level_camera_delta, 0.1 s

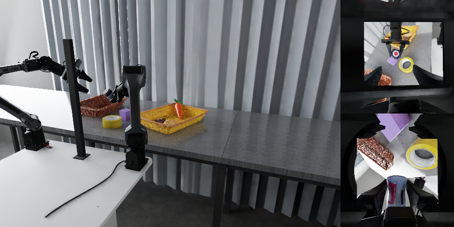R -324 334 1294, -72 60 36, 1 52 -85, 47. L -443 247 1239, 80 53 29, 2 45 -89, 84. Camera 493, 0 31 95, 100 -1 0

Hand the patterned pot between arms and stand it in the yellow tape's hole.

R493498503497503507468 L500500500500500500499
